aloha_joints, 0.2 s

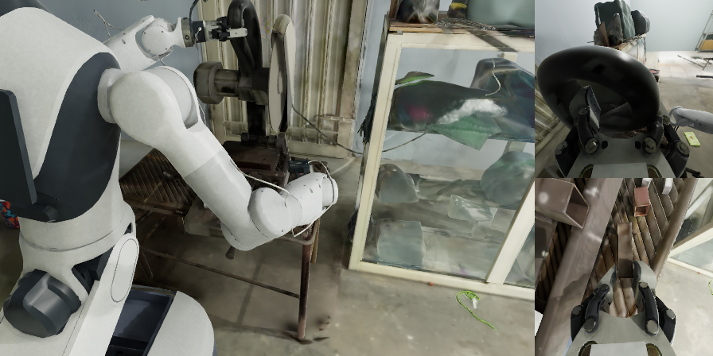R joints -101 -48 99 -72 -61 -36 19, 432 -460 23, 72 27 -64, 34 -94 0, 25. L joints 32 -98 -43 -74 47 -15 -21, 497 -267 554, 33 -94 7, -94 -33 -7, 86. Camera -541 -567 749, 81 18 -55, 22 -98 -1
[0.550, -1.709, -0.752, -1.286, 0.816, -0.257, -0.371, 0.68, -1.764, -0.833, 1.725, -1.250, -1.060, -0.627, 0.325, 0.20]

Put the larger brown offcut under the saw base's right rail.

[0.540, -1.702, -0.770, -1.261, 0.808, -0.257, -0.365, 0.67, -1.790, -0.802, 1.744, -1.260, -1.044, -0.672, 0.318, 0.00]
